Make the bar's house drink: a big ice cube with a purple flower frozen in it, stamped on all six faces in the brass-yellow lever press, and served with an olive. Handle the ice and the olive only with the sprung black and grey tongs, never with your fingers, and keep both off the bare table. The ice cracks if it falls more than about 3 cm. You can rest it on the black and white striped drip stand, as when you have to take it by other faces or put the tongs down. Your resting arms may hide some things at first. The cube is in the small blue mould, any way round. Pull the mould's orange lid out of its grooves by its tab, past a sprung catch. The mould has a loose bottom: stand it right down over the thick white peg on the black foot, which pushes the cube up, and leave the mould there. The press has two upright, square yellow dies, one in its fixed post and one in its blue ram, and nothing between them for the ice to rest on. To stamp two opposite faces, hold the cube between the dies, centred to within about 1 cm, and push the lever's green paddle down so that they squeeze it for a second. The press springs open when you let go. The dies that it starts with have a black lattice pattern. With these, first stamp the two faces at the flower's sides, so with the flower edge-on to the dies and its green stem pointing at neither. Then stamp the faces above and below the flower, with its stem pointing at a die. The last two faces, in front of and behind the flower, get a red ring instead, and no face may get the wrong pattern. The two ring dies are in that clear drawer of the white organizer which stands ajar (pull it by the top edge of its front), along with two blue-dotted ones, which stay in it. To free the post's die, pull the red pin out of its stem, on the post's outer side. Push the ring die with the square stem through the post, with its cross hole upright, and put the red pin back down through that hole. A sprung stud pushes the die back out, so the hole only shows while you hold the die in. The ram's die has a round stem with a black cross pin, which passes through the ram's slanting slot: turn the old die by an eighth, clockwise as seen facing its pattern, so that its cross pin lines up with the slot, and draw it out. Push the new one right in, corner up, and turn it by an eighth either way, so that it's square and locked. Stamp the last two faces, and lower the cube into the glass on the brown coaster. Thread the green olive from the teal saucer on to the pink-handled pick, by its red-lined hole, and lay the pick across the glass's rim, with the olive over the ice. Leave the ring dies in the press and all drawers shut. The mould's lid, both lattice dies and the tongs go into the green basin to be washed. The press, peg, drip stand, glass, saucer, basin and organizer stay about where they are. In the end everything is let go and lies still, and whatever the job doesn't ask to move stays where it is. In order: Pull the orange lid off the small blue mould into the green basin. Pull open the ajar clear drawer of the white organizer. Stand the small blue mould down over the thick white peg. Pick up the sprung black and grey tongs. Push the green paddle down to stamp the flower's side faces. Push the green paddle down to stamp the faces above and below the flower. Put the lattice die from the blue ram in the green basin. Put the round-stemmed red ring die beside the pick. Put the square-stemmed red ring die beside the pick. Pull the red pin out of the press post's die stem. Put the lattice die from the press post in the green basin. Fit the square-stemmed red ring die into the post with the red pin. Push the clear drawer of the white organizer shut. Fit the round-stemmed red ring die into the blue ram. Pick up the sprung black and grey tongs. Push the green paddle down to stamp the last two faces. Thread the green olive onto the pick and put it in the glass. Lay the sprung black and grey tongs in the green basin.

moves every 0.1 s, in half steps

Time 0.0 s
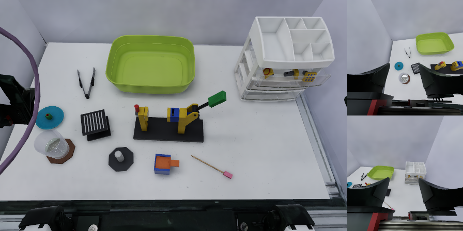C561 R574554289495488599600497505091 L418583313497520598599515500091

L514514497498510501489
L527528493496520502489
L549548489493534503492
L566562486489546505500
L556548490491538504500
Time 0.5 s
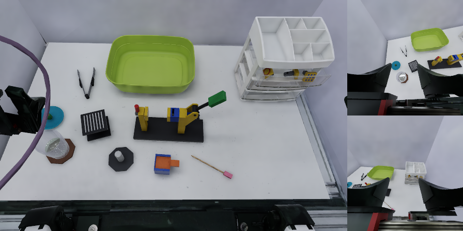C561 R574554289495488599600497505091 L423590312509524597598516487081

L562552488491544504500
L566554486491548506500
L577566482491556506500
L585570481490560506500
L589570479489562505500
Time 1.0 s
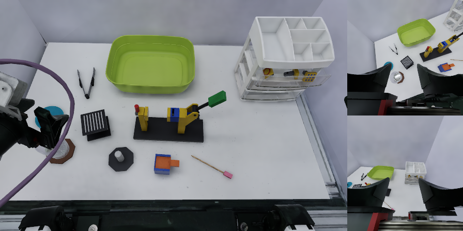C561 R574554289495488599600497505091 L434601310532531590591516462081

L590568477491562504500
L585570476491560504500
L583570475491560504500
L583566477491560504500
L582564480493560503500
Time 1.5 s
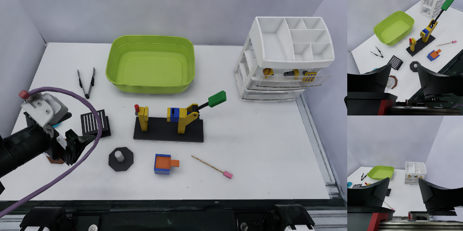C561 R574554289495488599600497505091 L447614306558539571573514433081

L581566482493560503500
L579566481494560502500
L579560481496560502500
L581558480498562501500
L581556480497562499500
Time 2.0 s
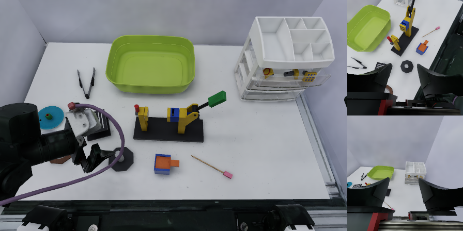C561 R574554289495488599600497505091 L461628303576548545547508412081

L580556478497560497500
L580556478497560497500
L579556477497560497500
L578556475498560494500
L574552474498558494500
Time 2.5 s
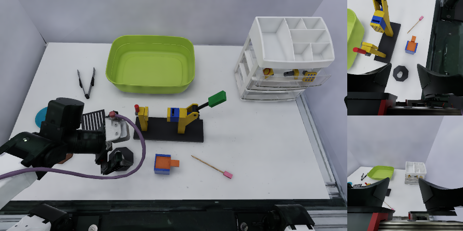C561 R574554289495488599600497505091 L474643301583554513516500401081

L556530479501544491500
L551522482503536490500
L545514488504528488500
L545514488504526488500
L540516488502522488500
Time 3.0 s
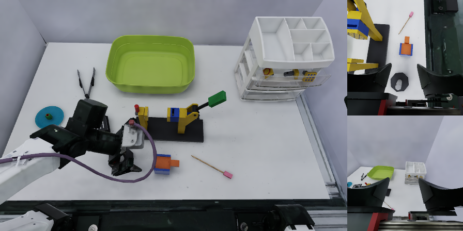C561 R574554289495488599600497505091 L481651299584555498499498400081

L532508487502518488500
L529506486500516489500
L524508484498512490500
L523512482497512493500
L520514481497510493500
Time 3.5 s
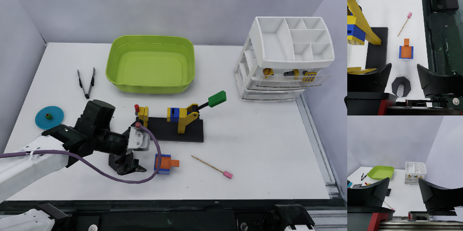C561 R574554289495488599600497505091 L484653299584554495494500400081

L519514484497508493500
L517514484495506493500
L513510484495506493500
L511504485495504493500
L507502486493504494500
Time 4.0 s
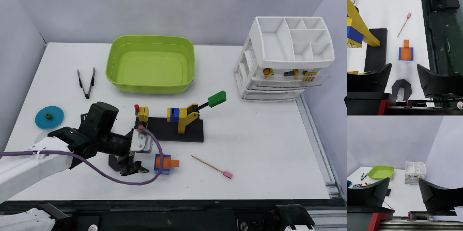C561 R574554289495488599600497505091 L486655299585553495493501400081

L507502484494504496500
L507500484494506496500
L507500484494506496500
L507500484494504496500
L506500487494504496500
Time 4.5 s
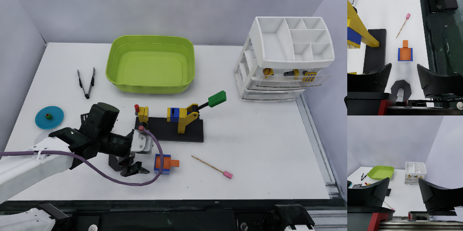C561 R574554289495488599600497505091 L487655298585552493492500400081

L503500490495502498500
L502498495
hold
hold
hold
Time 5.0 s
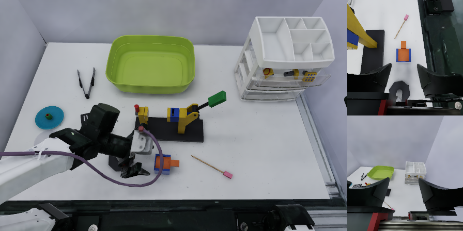C561 R574554289495488599600497505091 L487655297586551492491498400081

hold
L507508501
L514516503
L519524505
L520532507
L521532509
L520532511506494500500
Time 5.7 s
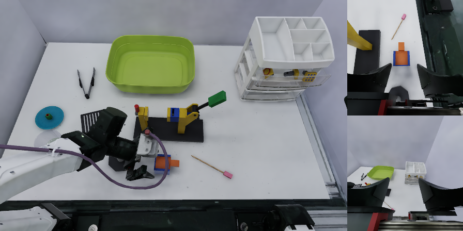C561 R574554289495488599600497505091 L491660295586550488489495401081

L515522516507494501500
L512520519509492501500
L511516521509492501500
L510518520510492503500
L508518519508492503500
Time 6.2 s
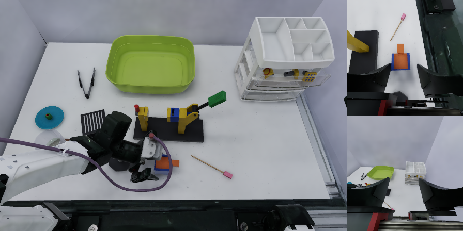C561 R574554289495488599600497505091 L494663295586549488489496401081

L508518519508492503500
L506518519506492504500
L507522517506492504500
L504518516506494504500
L502514516508494503500
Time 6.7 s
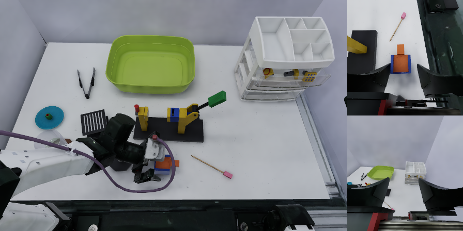C561 R574554289495488599600497505091 L495666295586549488489495401081

L499508518508492503500
L498506516508492503500
L495506515507492506500
L495506515507494506500
L497504514506494504500
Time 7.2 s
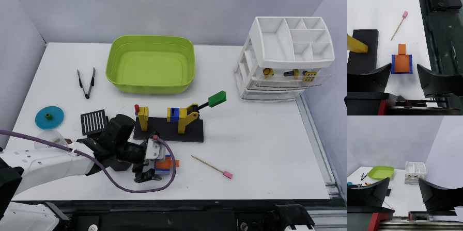C561 R574554289495488599600497505091 L495666296586550490490497401081

L498502512503496503500
L499500507
L500498504
hold
hold
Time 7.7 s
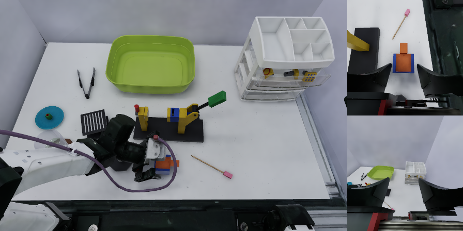C561 R574554289495488599600497505091 L495667297586551492492498400081

hold
hold
hold
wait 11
R499512518494500500460 L501500497500500500460
R497522536487500499460 L502500499500500500460
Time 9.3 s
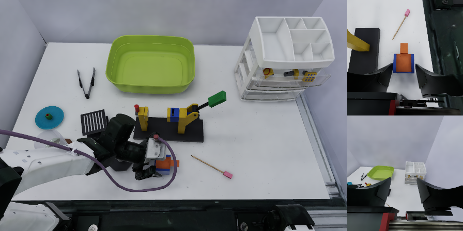C561 R574554289496489599600497504067 L495667297585551492492498400062

R499540561478500500463 L502498499502500499460
R497556579470498501490 L500500500502500499460
R495564584468496500494 L500498500502500499460
R486568572470492499500 L500500500502500499460
R483570559472490496500
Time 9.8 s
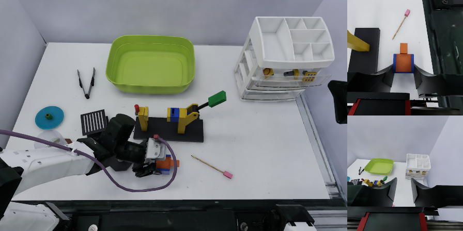C561 R573565304493508599600498507044 L495667297585551492492498400054

R480566542477488496500
R467564520484480493500
R453566502490470491500
R451554492494468491500
R446546485501464491500
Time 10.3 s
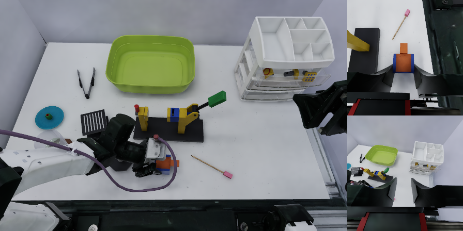C561 R568581308482523596598497519044 L495667297585551492492498400054

R444540484503460492500
R446538485503464492500
R445540486503460492500
R438538486504458494500
R447532487507464495500
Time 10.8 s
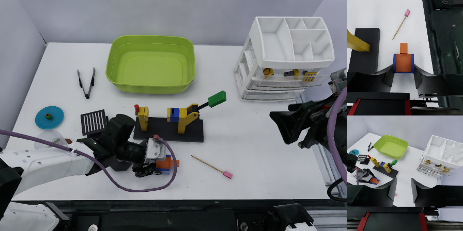C561 R559593306464530588592496539044 L495667297586551492492498400054

R443536487504460494500
R440538485506458493500
R448530489507464495500
R443538487505462496500
R443538487507460495500
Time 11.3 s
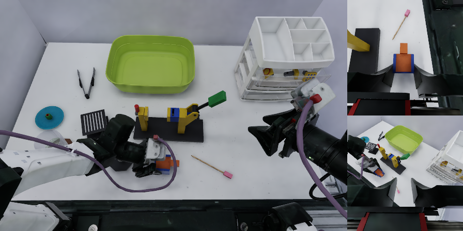C561 R549604303447535577581495558044 L495667297586551492492499400054

R448530489507464495500
R445538488505462496500
R443540488505460496500
R449538491505464496500
R444546490503460497500
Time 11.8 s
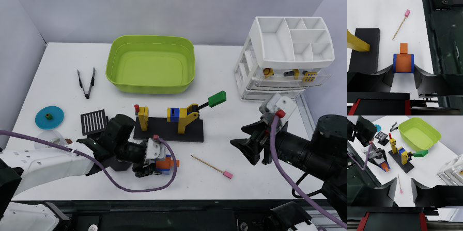C561 R541615301434541563567496574044 L495667297586551492492499400054

R442544489503458497500
R447536491506462498500
R443542488504460498500
R441544487504458498500
R445536488504462500500
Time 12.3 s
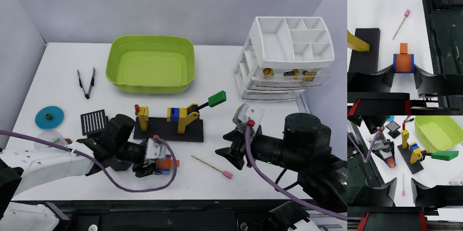C561 R532627299424546545550498587044 L495667297586551492492499400054

R443542487504460498500
R441542487504458500500
R448536489505462502500
R445538486505460502500
R443540487505458502500
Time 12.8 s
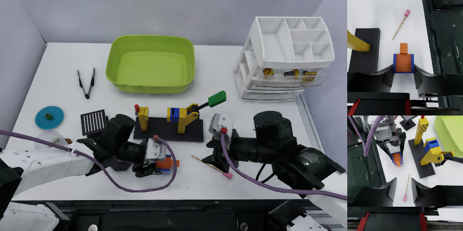C561 R523638297419552526531502595044 L495667297586551492492499400054

R445534486505460502500
R450536488503466503500
R457526489507474506500
R459520491507478508500
R464518491507482508500
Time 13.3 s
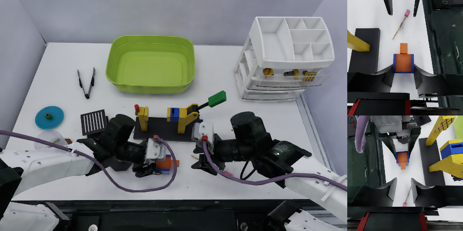C561 R516648295417555512516503599044 L495667297586551492492499400054

R470510495506484509500
R474506495506488509500
R477502496505490507500
R478504494505490507500
R480506493505492507500
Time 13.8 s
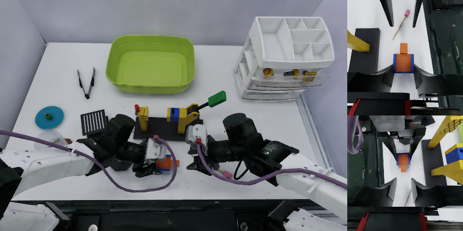C561 R513651296416554509512503599044 L495667297586551492492499400054

R481508495504494505500
R483506494502494506500
R486500497502496506500
R490498497
R494496496
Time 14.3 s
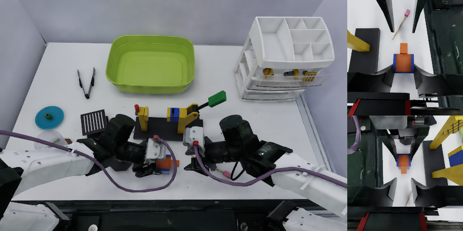C561 R512653295416553508511502599044 L495667297586551492492499400054

R493494494
R495494493
R495496493
R495496493
R496496495
